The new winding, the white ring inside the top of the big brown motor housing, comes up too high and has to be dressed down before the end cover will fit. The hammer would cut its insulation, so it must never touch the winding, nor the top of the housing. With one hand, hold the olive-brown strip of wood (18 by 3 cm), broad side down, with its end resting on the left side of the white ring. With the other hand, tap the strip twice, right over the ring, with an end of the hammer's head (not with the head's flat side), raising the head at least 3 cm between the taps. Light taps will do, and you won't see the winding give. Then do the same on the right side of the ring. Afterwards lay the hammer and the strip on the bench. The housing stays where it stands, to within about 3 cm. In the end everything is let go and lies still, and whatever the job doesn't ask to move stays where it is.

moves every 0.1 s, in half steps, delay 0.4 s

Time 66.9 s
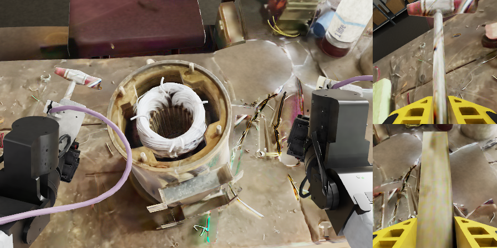C556 R564629338526561575596495471033 L449640339486547587588546489013

R406426457483434485490 L535298474553544561490
R402446457481432485490 L538302468553546559490
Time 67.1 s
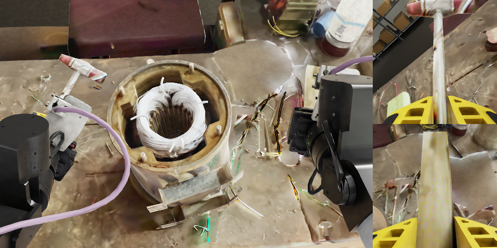C556 R559620336517562576599491485033 L450631338488540591578560484013

R400456457481432485490 L538306464553546559490
R398478455483432485490 L538310458555548559490
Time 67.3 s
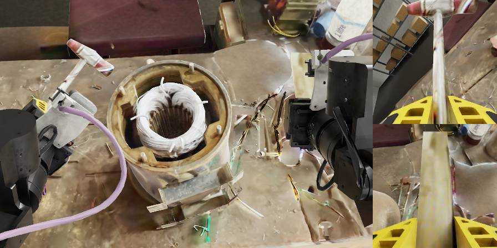C556 R553610334507563577599489501033 L452620337493532594566572480013

R396494453485430485490 L534316454555548561490
R394514451485430485490 L533332450557548561490
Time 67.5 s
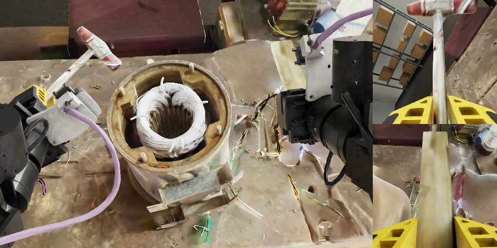C556 R546602332497564576598485517033 L455611335500526597552583478013

R394522455487430487490 L535346444557550561490
R404524461491438490490 L535376444553548557490
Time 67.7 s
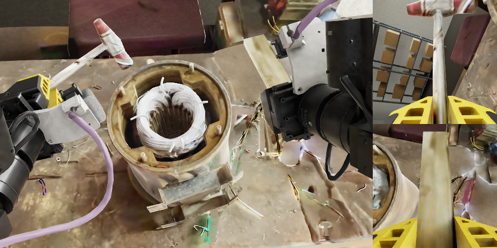C556 R538597329486567573593483533033 L458602334509521597536590477013

R414522466492444492490 L535398444551544551490
R435514475496458496490 L531414449546536538490
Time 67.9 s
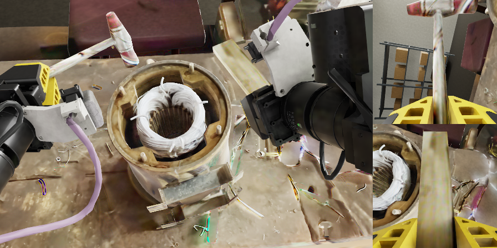C556 R530597326477571567585481549033 L460594332518516597520596480013

R451508481498468498490 L526420455543528528490
R471502488500480500490 L516420465537518516490
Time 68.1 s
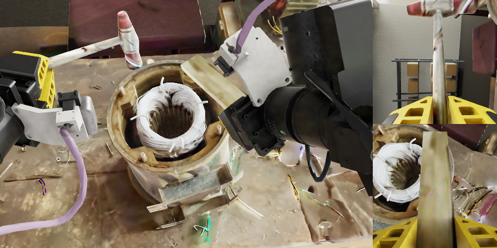C556 R523599323469574559574481564033 L461588330527513595504599486013

R478498493502488502490 L510420470534510508490
R484496495502492504490 L503420474532506502490
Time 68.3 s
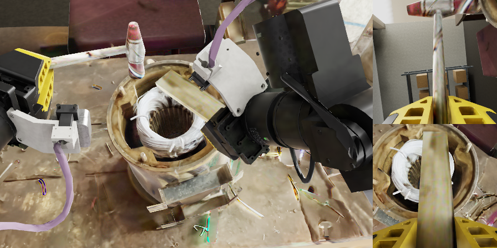C556 R517601320464577553565480574033 L463586328536512593490599491013

R486496497502492504490 L499418476532502498490
R486496497502494504490 L499416476530502498490
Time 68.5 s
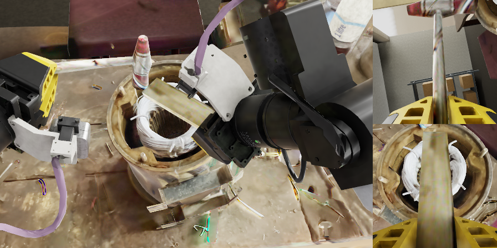C556 R514602319461578550560480578033 L465586326541512590483598495013

R486496497502494504490 L499416476530502498490
R488496499 L499420480530502498490
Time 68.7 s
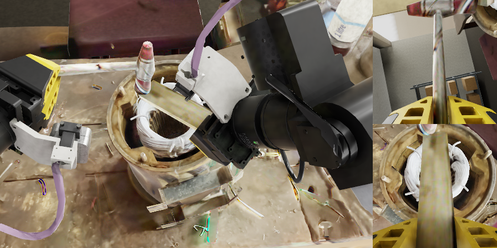C556 R514602319461578549558480579033 L465586326543513589480598496013

R490496499 L499438486524502497490
R494498502 L500462496516500497490
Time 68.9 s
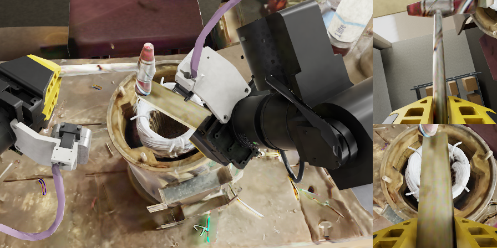C556 R513602319460578549558480579033 L466586325544512589480598496013

L500482502508500498490
L498494504
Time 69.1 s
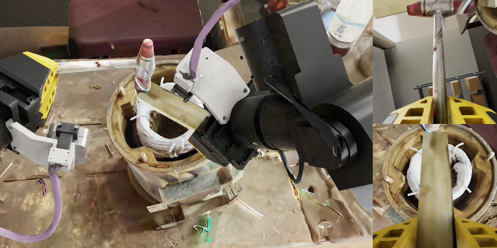C556 R513602318459578548557481580033 L466582324544509589480598500013

L498498504
L498502504
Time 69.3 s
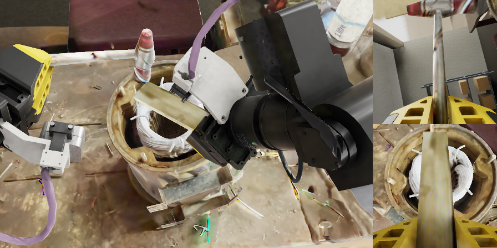C556 R512602318458577548556481580033 L466578322545503589481598507013

R502504498 L500504504
R502504498
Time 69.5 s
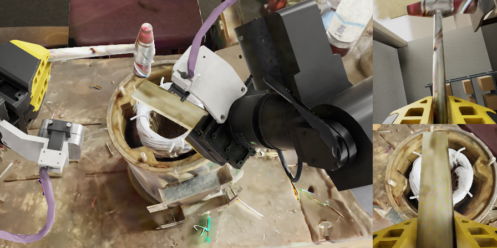C556 R512601319457577548556481580033 L466576322545500589481598509013

hold
hold
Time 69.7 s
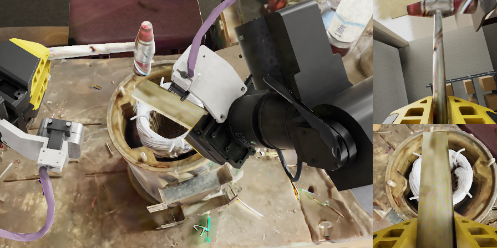C556 R512601319457576548556481580033 L466576322545500589481598510013

hold
hold
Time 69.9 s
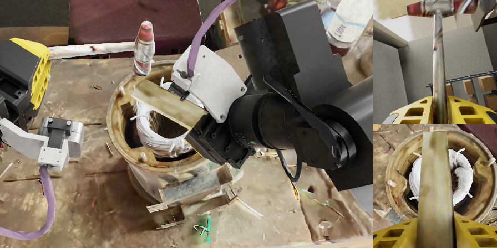C556 R512602319457577548556481580033 L466576323545500589481598510013

R500498502500494498490 L496500500
R498498506498490498490 L492498500502500500490
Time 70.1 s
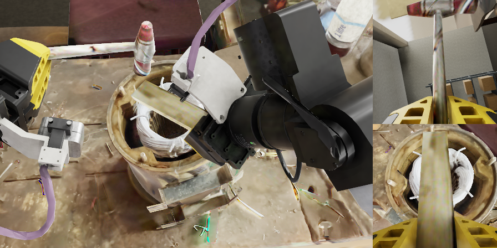C556 R512602319458577548556481580033 L466576323545500589481598510013

R495496514498480496490 L484496499504500502490
R493496520496472494490 L480494499506502502490
R495496520496474494490 L484494497508504502490
R495498512496478496490 L492496496506506504490
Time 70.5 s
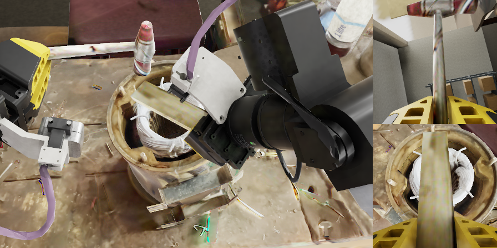C556 R511602318457577548555480581033 L465576323545500589481598510013

R498498500496484498490 L502500496504506504490
R500496498496490498490 L506506496502506502490
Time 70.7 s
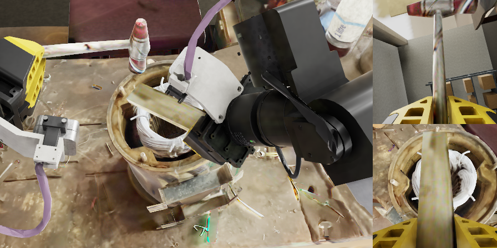C556 R511602319455577545551480584033 L463576323544499590481598510013

R502496498 L504508498
L502508498
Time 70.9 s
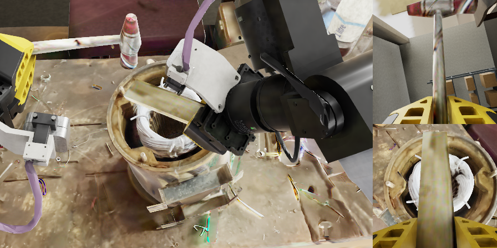C556 R510602322454578543545479587033 L461574323543498590481597512013

L502512500
L500514502
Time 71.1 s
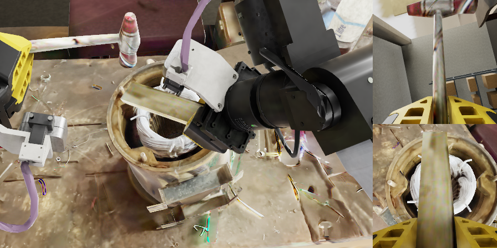C556 R510602322453578540541479589033 L461574323544497590481597513013

L500514502
L500514502
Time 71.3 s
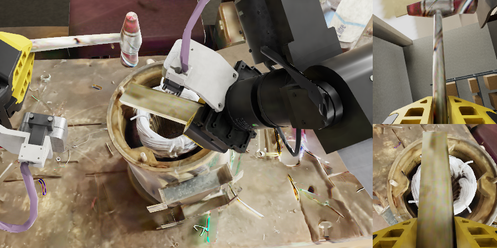C556 R510601321452578540540479589033 L462573323545496589481597514013

L498510502
L498504500
